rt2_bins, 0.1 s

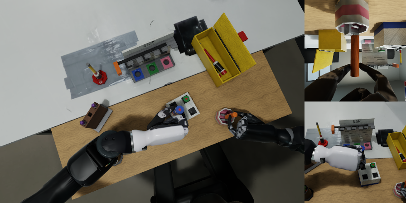R 321 -162 113, 88 21 -42, -22 98 2, 15, tips 4 101 175, 7 137 190, -8 97 125, -27 96 127, -46 99 126. L 383 28 228, 61 -53 -58, -66 -75 -1, 18, tips 37 100 156, 39 144 165, 38 104 105, 57 107 99, 74 111 95. Camera 339 122 841, 15 -5 -99, -30 -95 0

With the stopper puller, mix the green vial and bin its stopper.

0 129 129 140 129 128 128 255 128 128 128 128 128 128 128 128 128 128 128 128 128 128 128 128 128 128 128 128 128 255 128 128 128 128 128 128 128 128 128 128 128 128 128 128 128
